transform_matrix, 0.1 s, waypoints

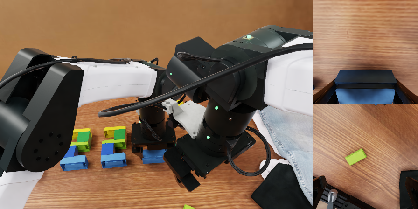R 197 -121 163, 15 10 -98, 54 -84 0, 93. L 342 -37 13, -1 1 -100, 1 -100 -1, 62. Camera -56 -36 543, 75 -3 -66, -6 -100 -3
right matrix: 0.830 0.537 0.152 0.197 0.528 -0.844 0.099 -0.121 0.181 -0.002 -0.983 0.163; gripper: 0.093
left matrix: 1.000 0.005 -0.010 0.342 0.005 -1.000 0.010 -0.037 -0.010 -0.010 -1.000 0.013; gripper: 0.062

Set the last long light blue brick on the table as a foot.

right matrix: 0.830 0.537 0.151 0.196 0.527 -0.843 0.105 -0.121 0.184 -0.008 -0.983 0.162
left matrix: 1.000 0.006 -0.009 0.344 0.007 -1.000 0.006 -0.039 -0.009 -0.006 -1.000 0.015; gripper: 0.051
